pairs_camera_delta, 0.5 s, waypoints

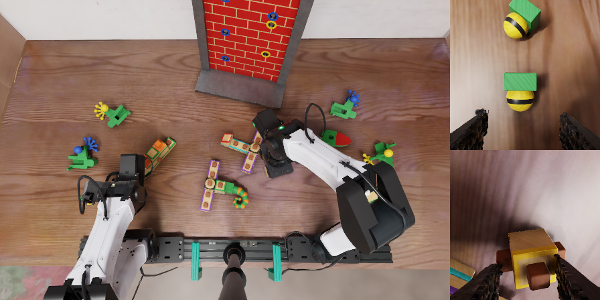R 146 52 860, 1 35 94, 28 90 -34, 39. L -321 145 818, -56 19 81, 12 -94 31, 50. Camera 873, -1 -34 -94

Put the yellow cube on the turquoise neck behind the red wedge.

R: position x=-3 y=-3 z=-2 rotation rx=+0.3 ry=-0.2 rz=+0.2 grip=+1 | L: position x=-22 y=+7 z=+19 rotation rx=-1.2 ry=-2.2 rz=+0.5 grip=+1
